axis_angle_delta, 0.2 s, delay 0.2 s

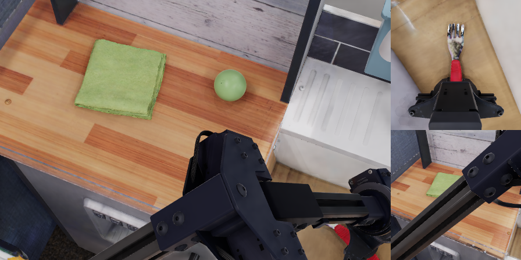R 287 -294 53, 0 0 -100, 91 -41 0, 21. Camera 36 -172 732, 41 20 -89, 43 -90 0

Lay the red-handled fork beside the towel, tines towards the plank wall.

position: 0.1 0.3 6.1; rotation: -0.14 -0.08 -0.99 2.1; gripper: 1.0
